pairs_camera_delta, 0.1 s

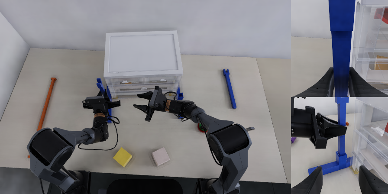R -34 18 837, -92 -14 36, 29 -87 40, 44. L -198 -21 876, -7 -77 63, 100 -6 2, 16. Camera 937, 0 -41 -91

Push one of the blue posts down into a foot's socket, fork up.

R: position x=+0 y=+0 z=+0 grip=+1 | L: position x=+0 y=+0 z=+0 rotation rx=+0.1 ry=+0.0 rz=+0.0 grip=-16
